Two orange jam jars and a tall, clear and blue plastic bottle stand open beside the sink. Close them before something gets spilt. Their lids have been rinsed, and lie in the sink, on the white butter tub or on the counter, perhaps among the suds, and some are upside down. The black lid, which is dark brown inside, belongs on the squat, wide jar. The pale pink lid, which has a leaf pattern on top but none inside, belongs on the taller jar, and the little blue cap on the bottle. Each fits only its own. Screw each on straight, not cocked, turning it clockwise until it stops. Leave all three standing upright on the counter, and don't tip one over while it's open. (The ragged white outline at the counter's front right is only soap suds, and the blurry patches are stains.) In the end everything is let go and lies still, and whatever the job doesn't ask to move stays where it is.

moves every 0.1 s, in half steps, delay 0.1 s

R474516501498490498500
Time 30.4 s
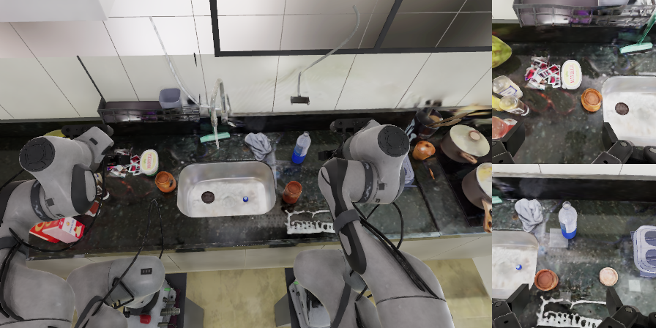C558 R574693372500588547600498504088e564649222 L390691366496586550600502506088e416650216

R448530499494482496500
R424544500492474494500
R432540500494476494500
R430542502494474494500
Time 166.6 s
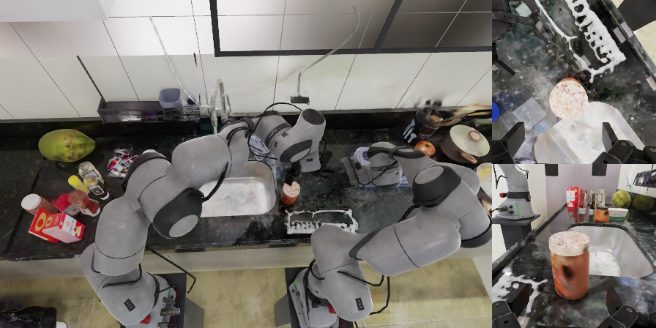C558 R571767382405528490489500599088e625656312 L547740378500600499442499418088e450642314

done
